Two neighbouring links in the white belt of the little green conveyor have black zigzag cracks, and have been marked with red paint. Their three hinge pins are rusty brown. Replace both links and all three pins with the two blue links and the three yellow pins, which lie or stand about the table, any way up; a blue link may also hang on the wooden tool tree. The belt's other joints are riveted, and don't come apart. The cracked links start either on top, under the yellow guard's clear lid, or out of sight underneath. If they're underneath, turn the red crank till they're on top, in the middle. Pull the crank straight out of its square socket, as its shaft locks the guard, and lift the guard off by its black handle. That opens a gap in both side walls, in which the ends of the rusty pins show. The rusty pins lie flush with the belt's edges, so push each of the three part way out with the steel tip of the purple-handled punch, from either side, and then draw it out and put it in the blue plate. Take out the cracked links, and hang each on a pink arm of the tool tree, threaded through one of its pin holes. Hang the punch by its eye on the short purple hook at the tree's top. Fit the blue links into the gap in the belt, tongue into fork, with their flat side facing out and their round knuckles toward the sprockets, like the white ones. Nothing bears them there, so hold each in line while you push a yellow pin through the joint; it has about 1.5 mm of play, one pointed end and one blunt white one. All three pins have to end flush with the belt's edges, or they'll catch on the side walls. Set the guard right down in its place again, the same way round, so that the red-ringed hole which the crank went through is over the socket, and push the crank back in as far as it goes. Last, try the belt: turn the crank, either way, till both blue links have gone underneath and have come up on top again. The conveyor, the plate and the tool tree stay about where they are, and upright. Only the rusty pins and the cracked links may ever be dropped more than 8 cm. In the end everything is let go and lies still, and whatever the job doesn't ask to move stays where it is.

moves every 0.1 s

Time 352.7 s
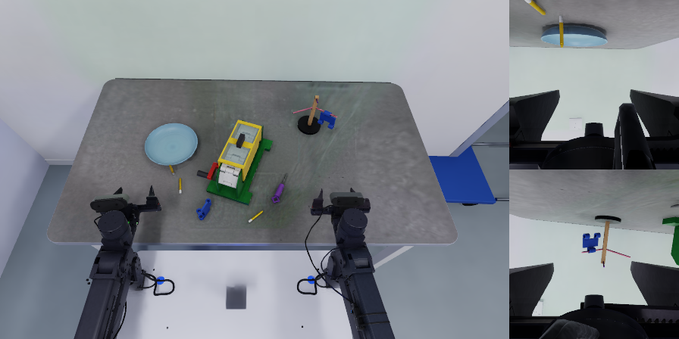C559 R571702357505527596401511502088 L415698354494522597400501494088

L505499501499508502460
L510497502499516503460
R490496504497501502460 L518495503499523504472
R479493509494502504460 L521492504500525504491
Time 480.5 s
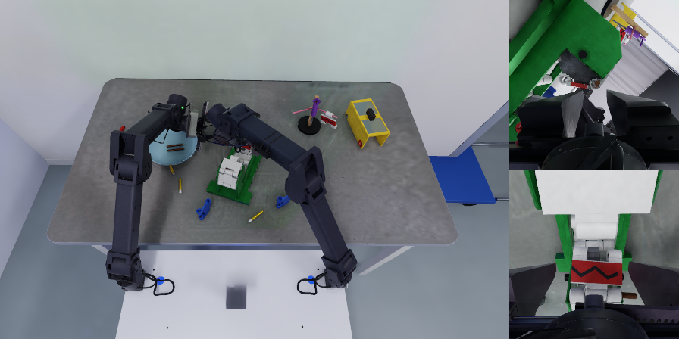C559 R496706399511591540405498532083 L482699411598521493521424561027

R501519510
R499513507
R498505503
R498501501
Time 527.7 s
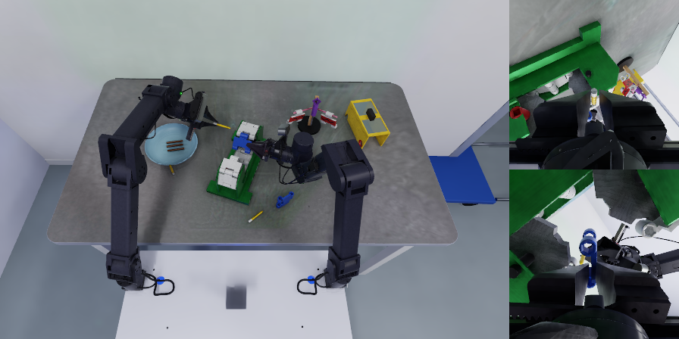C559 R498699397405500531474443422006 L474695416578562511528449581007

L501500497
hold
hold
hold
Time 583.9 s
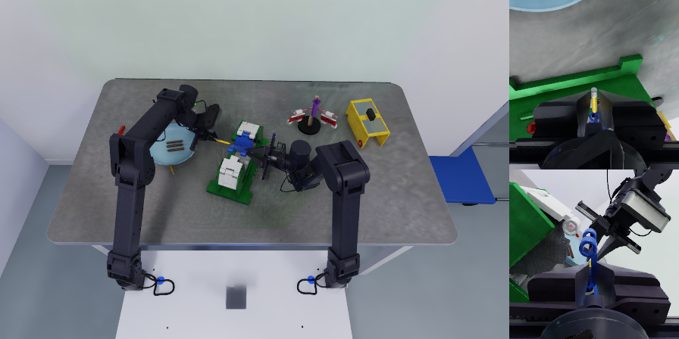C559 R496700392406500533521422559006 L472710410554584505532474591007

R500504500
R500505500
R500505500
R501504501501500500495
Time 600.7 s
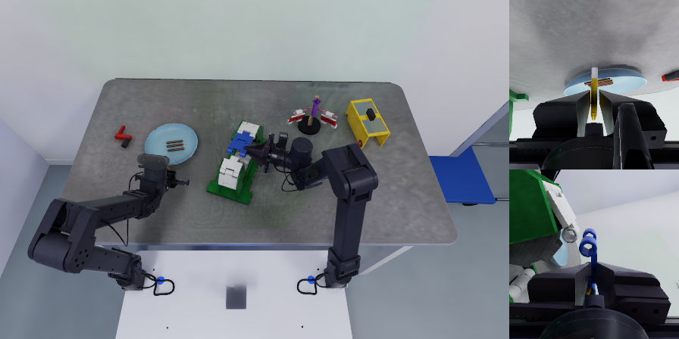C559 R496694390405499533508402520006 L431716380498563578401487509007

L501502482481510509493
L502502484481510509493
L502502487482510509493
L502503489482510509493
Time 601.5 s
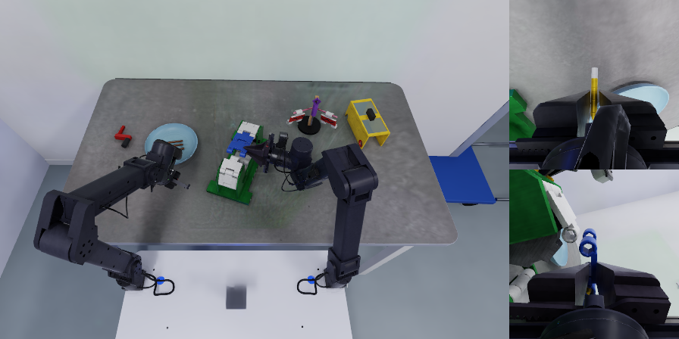C559 R496694390405499533508402520006 L434717374496591542412477541007

L504504493483510509493
L504504492483510509493
L504504492482510509493
L503503493482510509493
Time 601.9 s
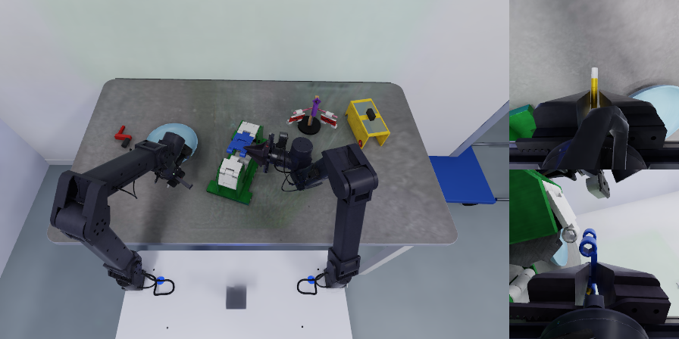C559 R496694390405499533508402520006 L437718373491597523420479557007

L502504494482510509493
L502505495482510510493
L503507498482510510493
L504508501482510510493
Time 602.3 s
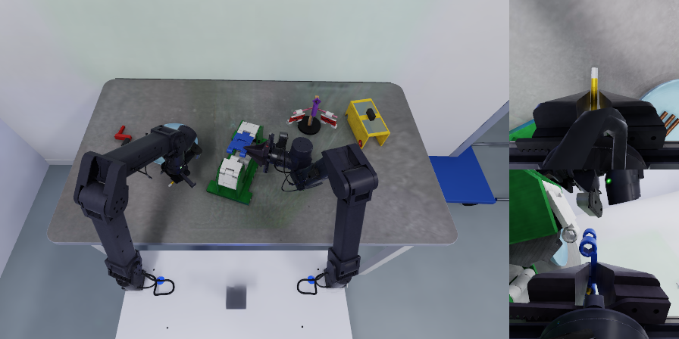C559 R496694390405499533508402520006 L439720374482598503430484570007

L505510506482510509493
L505512508481510509493
L504512508483509509493
L503510504485508508493
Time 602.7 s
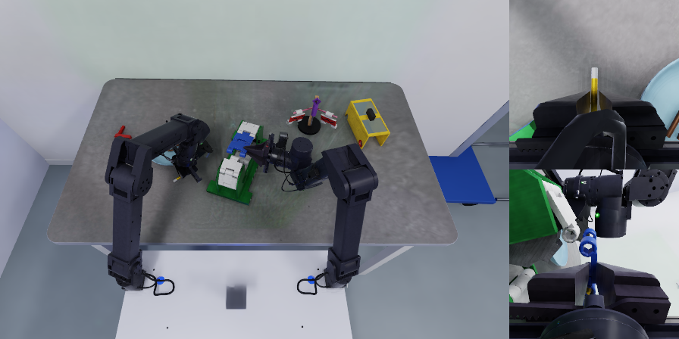C559 R496694390405499533508402520006 L442725379471595487440493580007

L502507503487506507493
L500504500490504505493
L498505497493503504493
L498506496495502503493
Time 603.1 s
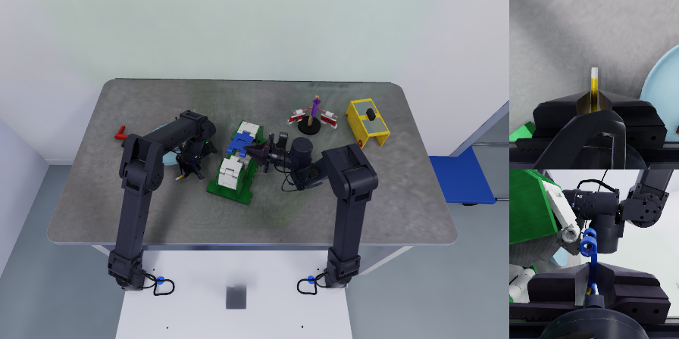C559 R496694390405499533508402520006 L443728381466592481444497583007

L499507497496501502493
L499507497496501502493
L499507498496501502493
L499507497496501502493
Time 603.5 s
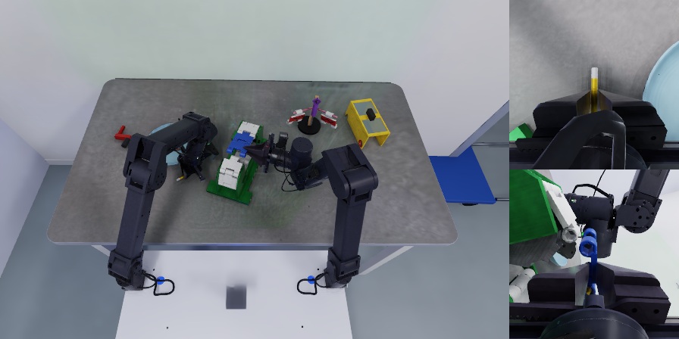C559 R496694390405499533508402520006 L443731382465591479445498584007

L498504496496501501493
L498501496497501501493
L498500496
L498500496
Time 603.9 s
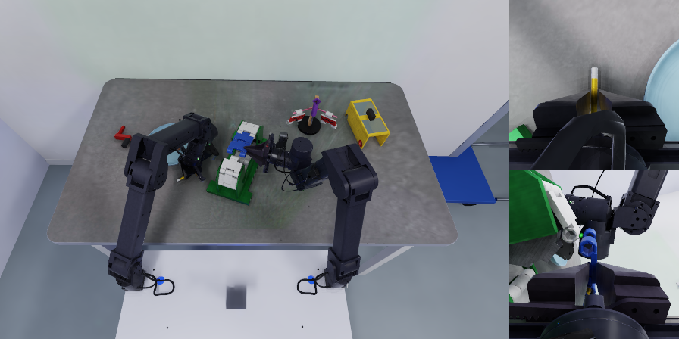C559 R496694390405499533508402520006 L443731382465591479446499584007

L498500496
L498500496
L498500497
L499500498
hold
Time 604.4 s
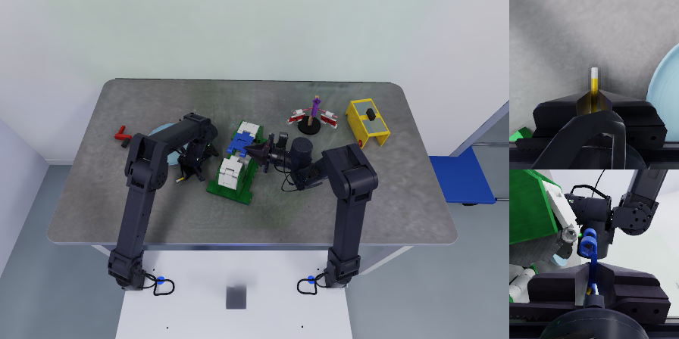C559 R496694390405499533508402520006 L443731381464591477446500584007

hold
hold
L500500500500500500521
L500500500500500500521
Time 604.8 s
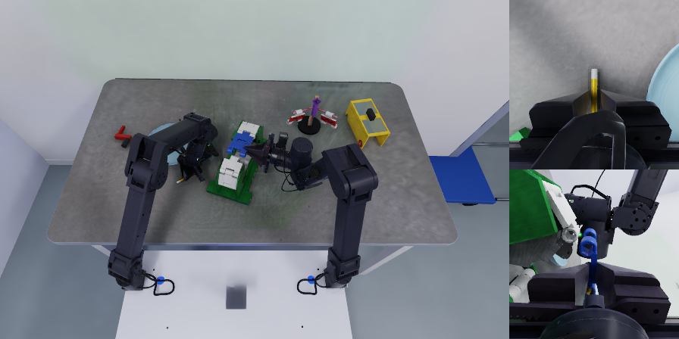C559 R496694390405499533508402520006 L443731381464590477446500584019

L500500500500500500515
hold
hold
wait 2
L499484499501499496500
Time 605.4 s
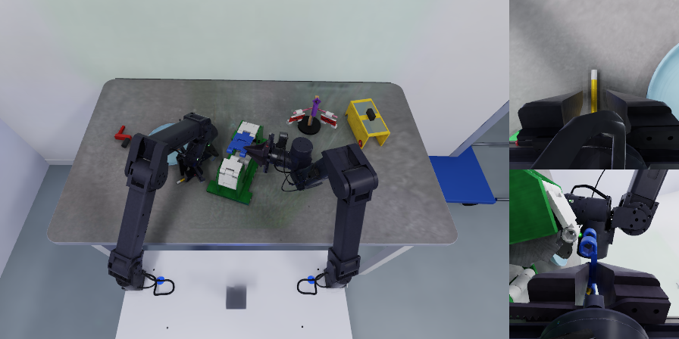C559 R496694390405499533508402520006 L443731381464591477446500584027

L498468498501497493500
L497460497502495487500
L496464496503494483500
L496473495504494480500
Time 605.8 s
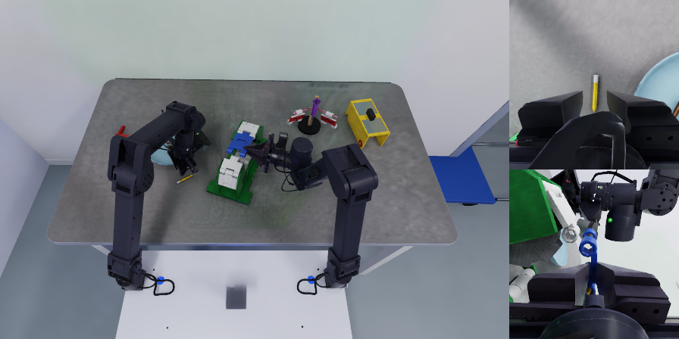C559 R496694390405499533508402520006 L441717379481596479441506581027

L497478496506495480500
L498485498508497480500
L499489500510498480500
L499495501511498480500
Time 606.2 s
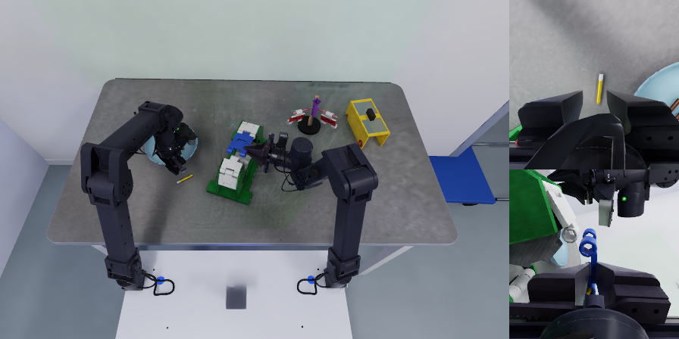C559 R496694390405499533508402520006 L438712377504599487439513578027

L499497502513499481500
L499497503514499481500
L500497504514499481500
L499497504514500481500
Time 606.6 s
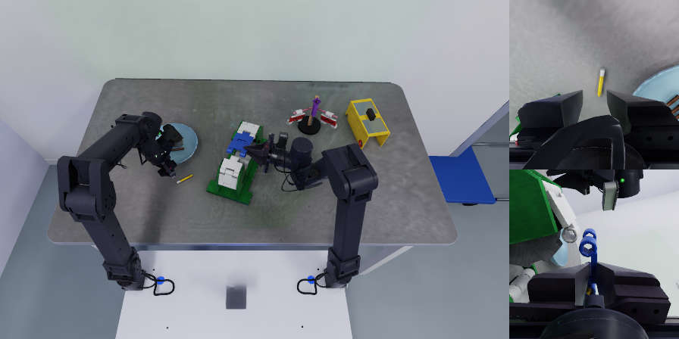C559 R496694390405499533508402520006 L436712375526597501440515579027

L499498503515500481500
L499500503516500481500
L499501504517500482500
L499504505518501483500
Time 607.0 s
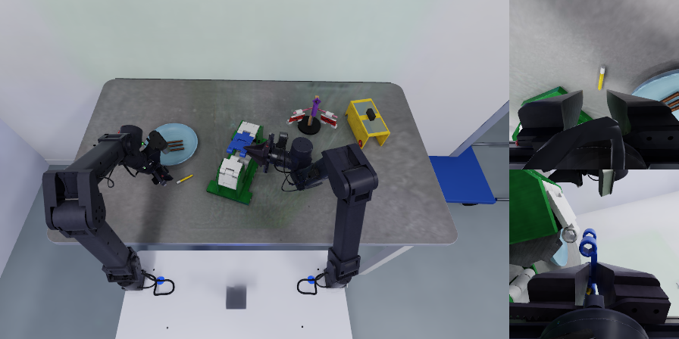C559 R496694390405499533508402520006 L434714373545587517442514580027

L498506505518502483500
L498509505518502485500
L498509505518502488500
L499506506516502490500
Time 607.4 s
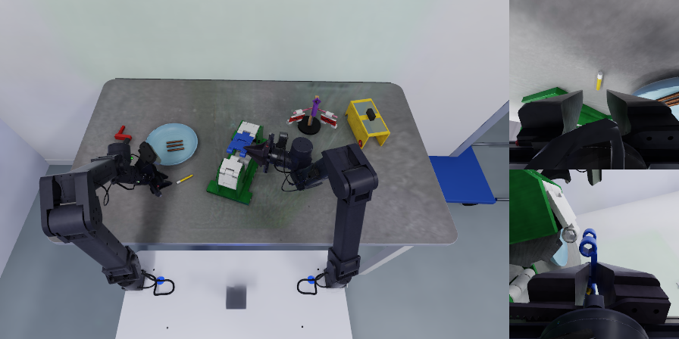C559 R496694390405499533508402520006 L433720373559575531444510582027

L500503506513501493500
L500503505510501494500
L500503504509501495500
L500502503508501496500
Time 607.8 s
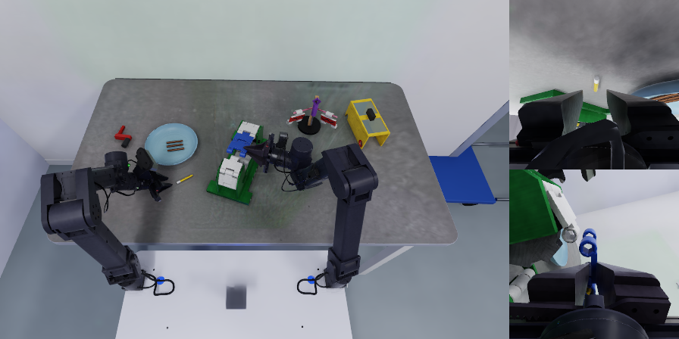C559 R496694390405499533508402520006 L432723373563568538445505583027

L500502503508501496500
L500502503507501496500
L500501503507501496500
L500498503506501497500
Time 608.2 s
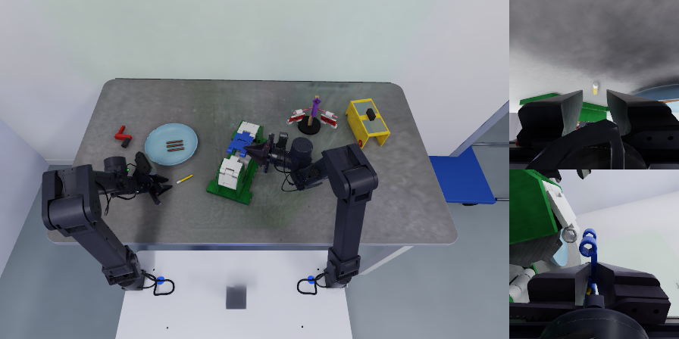C559 R496694390405499533508402520006 L432726373565564541445502584027

L501496503504501498500
L501495502503501499500
L501496502
L501496502
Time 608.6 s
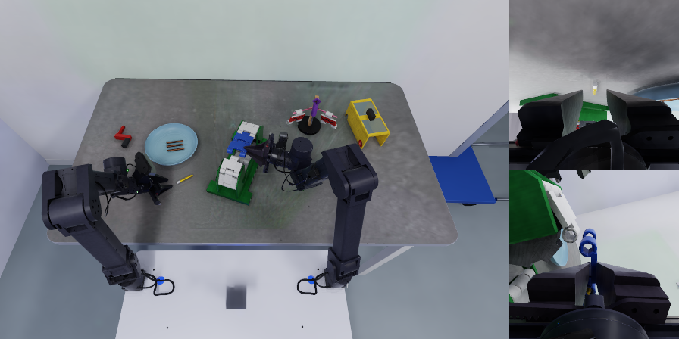C559 R496694390405499533508402520006 L432726373565564541446501584027

L501496502
L501496502
L501497501
hold
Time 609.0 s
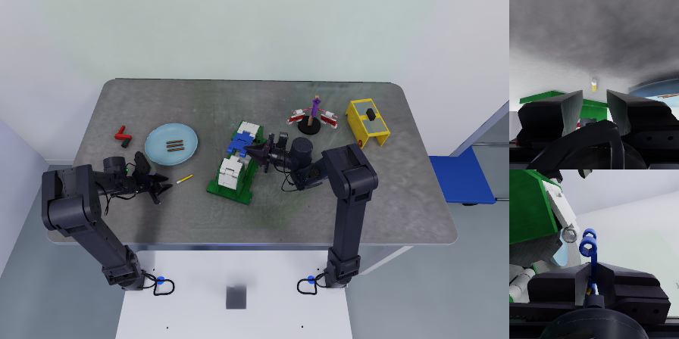C559 R496694390405499533508402520006 L432725374566562542446500584027

hold
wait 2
L505505503
L511509506
L514512508
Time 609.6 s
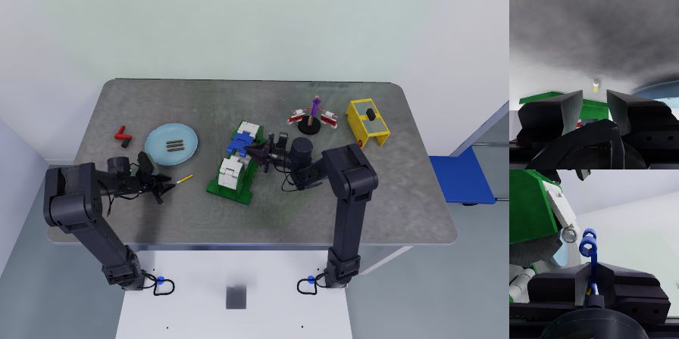C559 R496694390405499533508402520006 L435727375567561542447501585027

L513513510500500501500
L508511508
L504509506
L502507505
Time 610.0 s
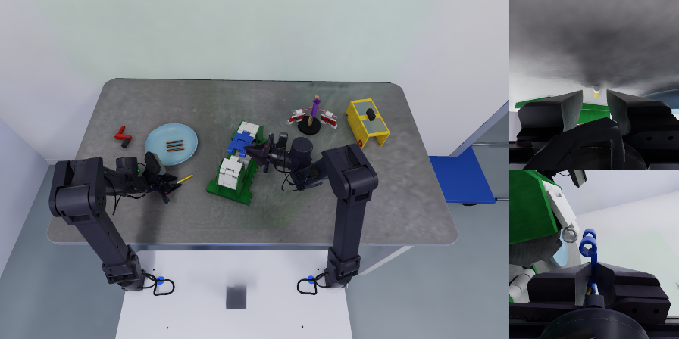C559 R496694390405499533508402520006 L438730377567561541447501585027

L502508504
L501506503
L499504501
L498503501500499501473
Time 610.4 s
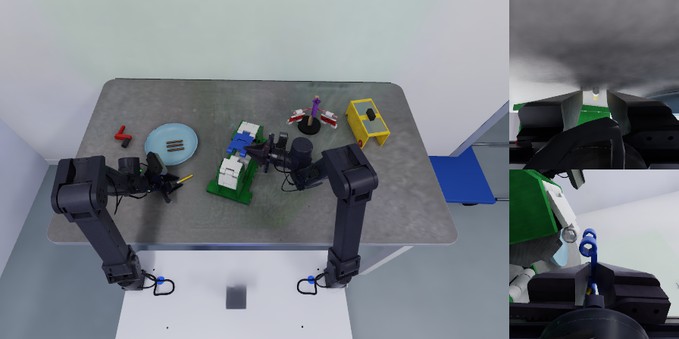C559 R496694390405499533508402520006 L439731378567561542447500585020

L498503500499499501473
L499502500499499501487
L499502500499499501493
L498502500499499501493
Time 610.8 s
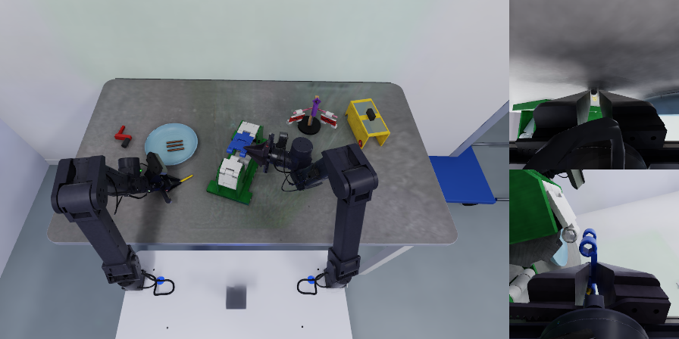C559 R496694390405499533508402520006 L439731378567561542447500585007

L499502500500500501493
L499502500
L499502500
L499494500
L499485500
L500478500
L502476500
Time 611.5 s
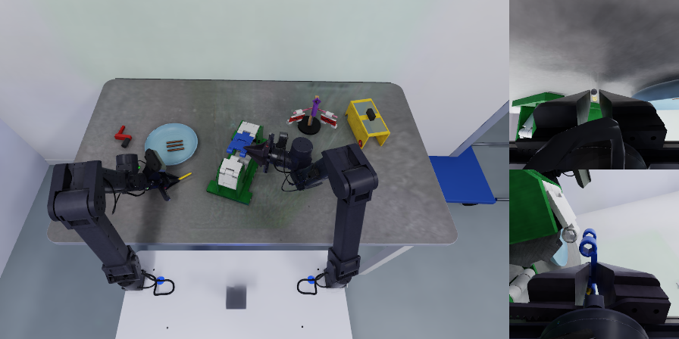C559 R496694390405499533508402520006 L438726378566563542446500584007

L502485499
L502493499
L502496500
L501496501
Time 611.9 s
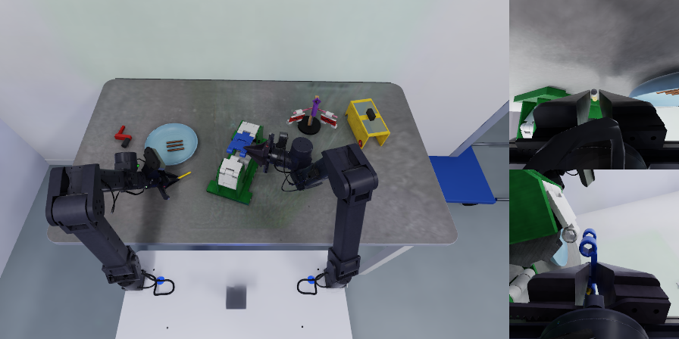C559 R496694390405499533508402520006 L438724378566563542446500584007

L501496501
L502496501
L502496500
L502497500
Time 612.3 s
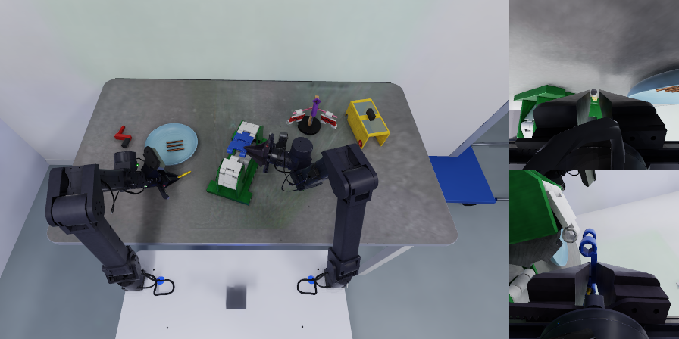C559 R496694390405499533508402520006 L439724378566562542447500585007

hold
hold
hold
L507488498502508500493
L514476497504516501493
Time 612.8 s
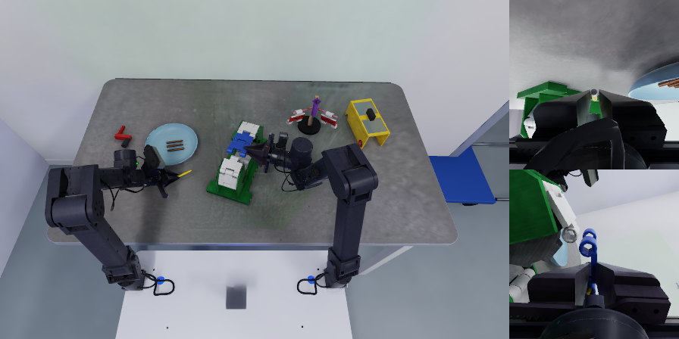C559 R496694390405499533508402520006 L440720378569561539452498588007

L519469494506521501493
L519471491505522501493
L519472490505522501493
L519472491505522500493
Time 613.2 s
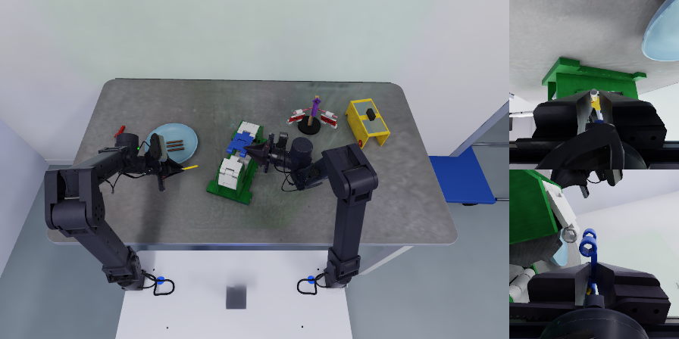C559 R496694390405499533508402520006 L447708378577559525478489597007

L519474492505522500493
L519475494504522500493
L520475495504522501493
L521476495504522501493
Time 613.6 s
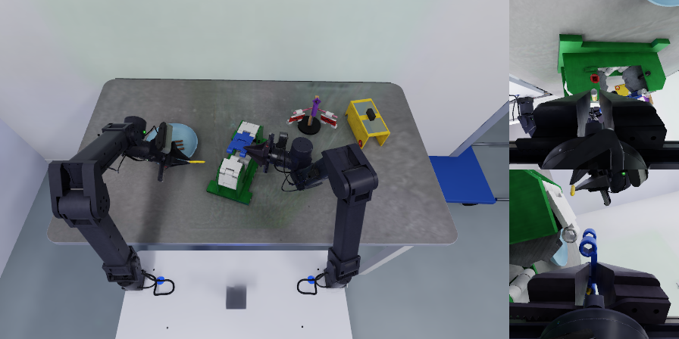C559 R496694390405499533508402520006 L454697378580559508505480598007

L522480500504521501493
L522485504503520500493
L518495509502515500493
L513503510500509501493
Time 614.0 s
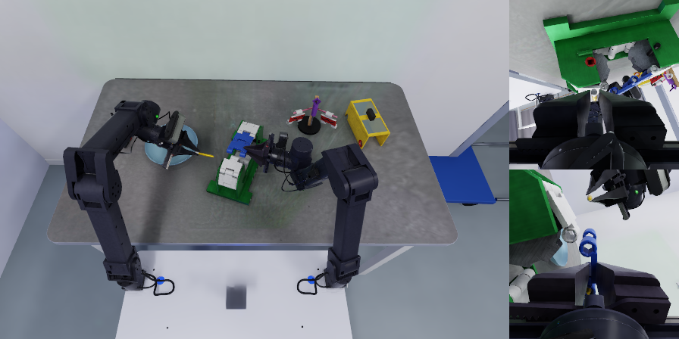C559 R496694390405499533508402520006 L462691383580559493527474593007

L510506510499505501493
L506505504498503501493
L503506503
L503507505
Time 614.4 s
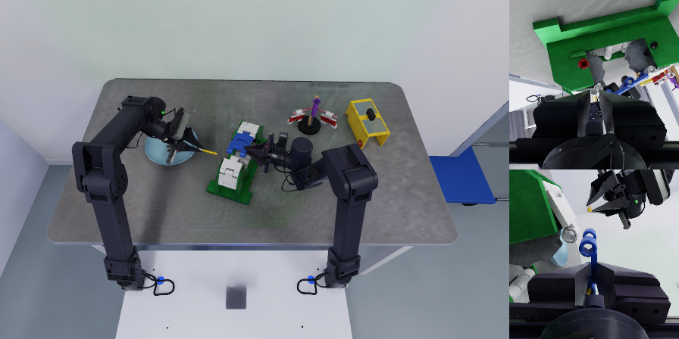C559 R496694390405499533508402520006 L464692386580559491530473591007

L503507505498501501493
L503507504
L503507504
L503507504
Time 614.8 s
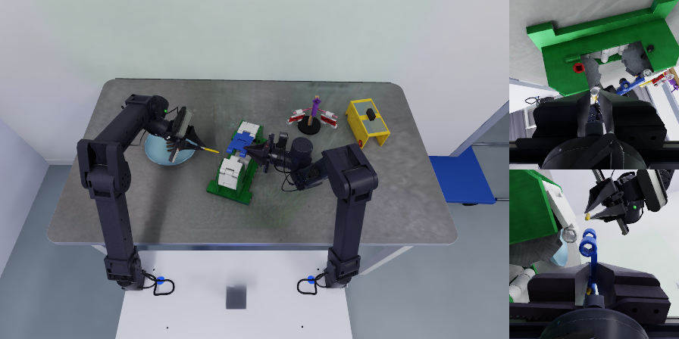C559 R496694390405499533508402520006 L466694389580559490531473591007

L503507504
L502506502
L501504500
L500503499
